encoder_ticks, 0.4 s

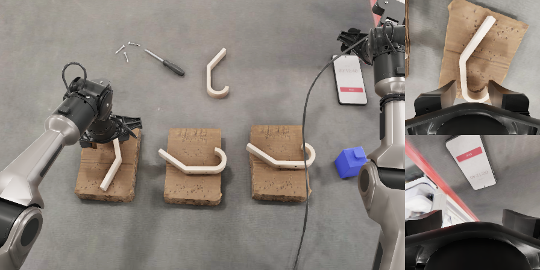R joints -5 141 -141 -15 61 23, 607 -403 171, 53 -24 -81, 42 91 0, 85. L joints -17 117 -90 7 65 -33, 406 203 92, 12 9 -99, -24 97 6, 51. Camera 15 -15 868, 47 0 -88, 1 -100 0
1994,3650,441,1872,2741,2314,85,1855,3379,1022,2126,2792,1669,51

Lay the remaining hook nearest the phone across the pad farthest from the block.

1998,3657,442,1885,2733,2311,86,1855,3379,1022,2127,2792,1669,50
